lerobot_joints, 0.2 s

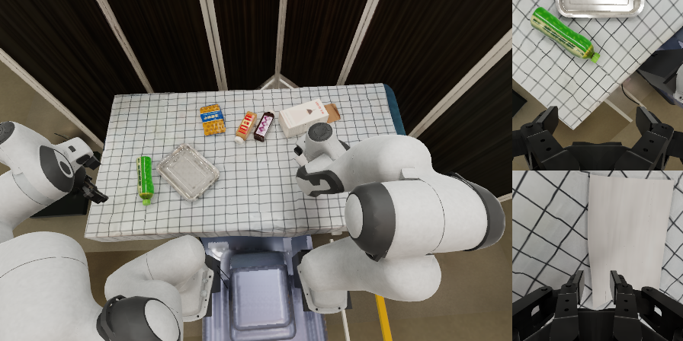R joints 15 -8 -18 -164 -32 155 -55, 359 -269 99, 4 -18 -98, 58 -79 17, 30. L joints 26 -41 15 -152 9 111 35, 248 470 316, 1 -2 -100, -73 -69 1, 85. Camera -46 -17 1076, 40 -1 -92, -5 -100 -2
{"right_j1.pos": 15.3, "right_j2.pos": -8.3, "right_j3.pos": -18.0, "right_j4.pos": -163.8, "right_j5.pos": -31.9, "right_j6.pos": 155.5, "right_j7.pos": -54.6, "right_grip.pos": 35, "left_j1.pos": 25.5, "left_j2.pos": -41.4, "left_j3.pos": 14.9, "left_j4.pos": -152.4, "left_j5.pos": 9.5, "left_j6.pos": 111.3, "left_j7.pos": 34.7, "left_grip.pos": 100}

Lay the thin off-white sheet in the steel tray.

{"right_j1.pos": 14.8, "right_j2.pos": -4.3, "right_j3.pos": -18.1, "right_j4.pos": -163.5, "right_j5.pos": -34.0, "right_j6.pos": 159.1, "right_j7.pos": -52.5, "right_grip.pos": 35, "left_j1.pos": 25.5, "left_j2.pos": -41.4, "left_j3.pos": 14.9, "left_j4.pos": -152.4, "left_j5.pos": 9.5, "left_j6.pos": 111.3, "left_j7.pos": 34.7, "left_grip.pos": 100}
